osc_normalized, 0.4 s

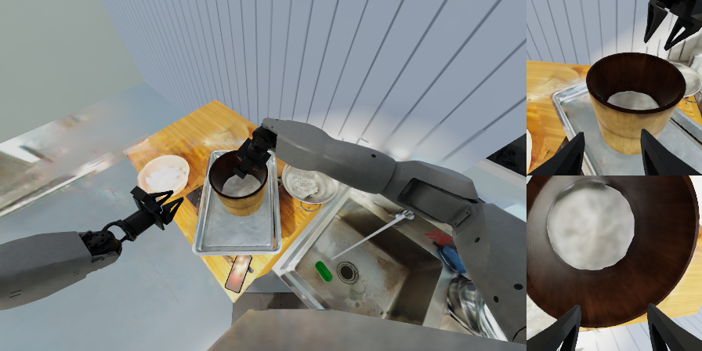R 589 112 630, 19 32 -93, 46 81 37, 55. L 429 338 662, 80 -53 -28, -55 -83 -1, 46. Base. Camera 160 60 1201, 55 -1 -84, 0 -100 1

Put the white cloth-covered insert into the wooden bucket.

done
